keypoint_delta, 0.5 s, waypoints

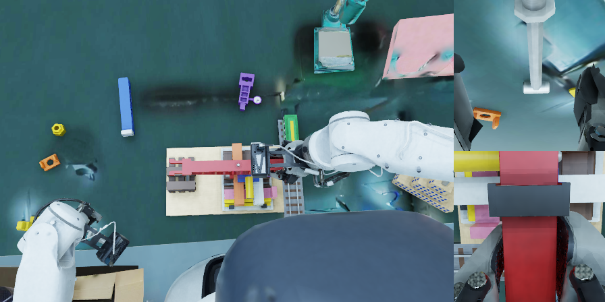R 106 908 204, -52 86 0, -2 -1 100, 28. L -355 975 73, -15 98 13, -57 2 -82, 66. Camera 1050, 0 97 26, 100 0 0

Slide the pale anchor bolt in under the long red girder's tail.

R500500500499500528501500472 L491502500493497492494501502
